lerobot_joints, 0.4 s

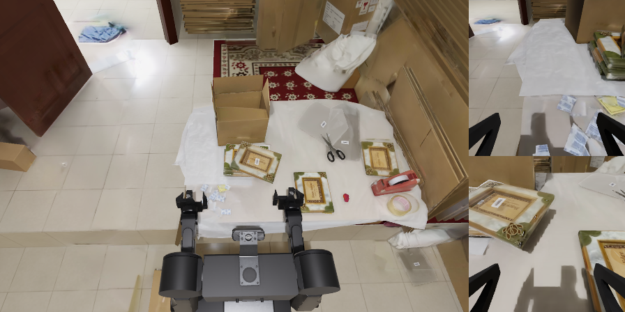R joints 3 5 -1 -106 -5 1 32, 449 -224 116, 94 2 -34, 2 -100 0, 99. L joints -4 -5 2 105 5 -1 -32, 447 238 107, 94 1 -35, 1 -100 0, 99. Camera -151 50 1344, 55 -1 -83, -2 -100 0
{"right_j1.pos": 3.3, "right_j2.pos": 4.5, "right_j3.pos": -1.1, "right_j4.pos": -105.7, "right_j5.pos": -4.6, "right_j6.pos": 0.8, "right_j7.pos": 32.3, "right_grip.pos": 99, "left_j1.pos": -3.6, "left_j2.pos": -5.1, "left_j3.pos": 2.3, "left_j4.pos": 104.9, "left_j5.pos": 5.3, "left_j6.pos": -0.6, "left_j7.pos": -31.8, "left_grip.pos": 99}

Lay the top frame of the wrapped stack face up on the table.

{"right_j1.pos": -5.0, "right_j2.pos": 0.2, "right_j3.pos": -0.2, "right_j4.pos": -104.4, "right_j5.pos": -0.1, "right_j6.pos": -5.0, "right_j7.pos": 48.7, "right_grip.pos": 87, "left_j1.pos": -0.2, "left_j2.pos": -7.2, "left_j3.pos": 0.1, "left_j4.pos": 105.2, "left_j5.pos": 5.9, "left_j6.pos": -4.0, "left_j7.pos": -44.2, "left_grip.pos": 79}
